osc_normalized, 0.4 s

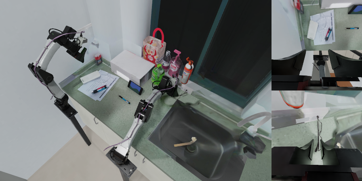R 688 -294 214, 75 -51 -42, -38 -86 35, 23. L 275 357 507, 50 2 -87, 0 -100 -3, 87. Camera -149 -566 1312, 46 40 -79, 65 -76 0

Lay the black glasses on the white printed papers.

[-0.111, 0.031, 0.423, 0.009, -0.084, 0.027, 1.00, 0.000, 0.000, 0.000, 0.000, 0.000, 0.000, -1.00]
